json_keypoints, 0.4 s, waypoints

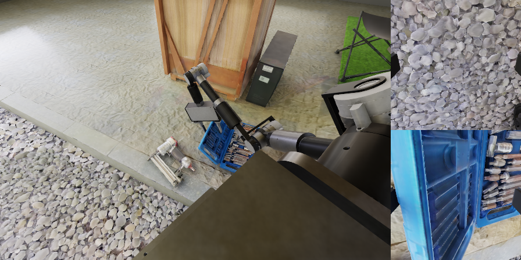R 504 -508 119, -38 -18 -91, -82 -38 42, 79. L 531 415 212, -1 0 -100, -1 -100 0, 82. Base. Head -42 50. Camera 126 -53 822, 48 -43 -77, -67 -74 0
{"right": {"points": [549.2, -486.2, 228.4, 544.7, -488.6, 98.7, 463.4, -526.6, 139.8]}, "left": {"points": [532.5, 414.4, 331.9, 530.4, 363.8, 211.7, 531.8, 465.8, 212.0]}, "base": [0.0, 0.0, 0.000], "head": [-0.729, 0.872]}

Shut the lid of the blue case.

{"right": {"points": [540.1, -490.8, 242.9, 534.6, -493.0, 113.2, 452.7, -530.4, 155.4]}, "left": {"points": [532.6, 414.7, 331.5, 530.4, 364.3, 211.3, 531.7, 466.2, 211.8]}, "head": [-0.727, 0.872]}
